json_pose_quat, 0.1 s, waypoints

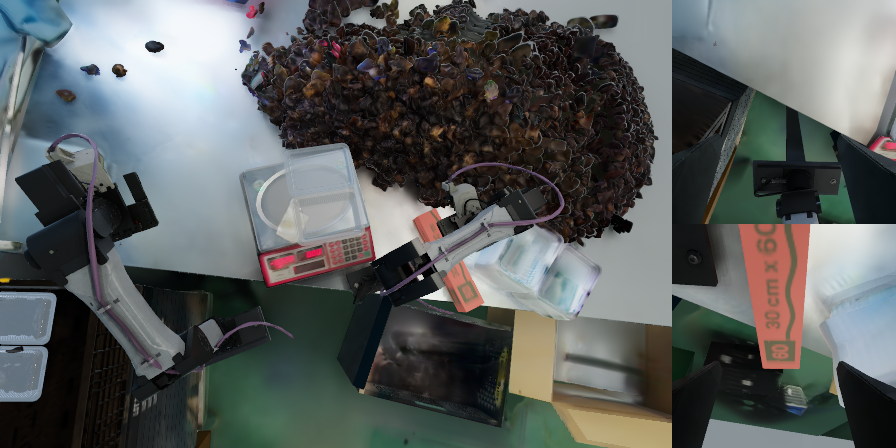R -9 -413 162, 1 2 -100, 6 -100 -1, 87. L 274 273 322, 47 1 -88, 1 -100 0, 87. Camera 12 10 1070, 16 -15 -98, -35 -93 9
{"right": {"position": [-0.009, -0.413, 0.162], "rotation": [0.007, -1.000, -0.030, -0.003], "gripper": 0.087}, "left": {"position": [0.274, 0.273, 0.322], "rotation": [0.003, -0.970, -0.006, -0.243], "gripper": 0.087}}

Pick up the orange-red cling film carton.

{"right": {"position": [-0.015, -0.409, 0.145], "rotation": [0.004, -0.999, -0.036, 0.001]}}
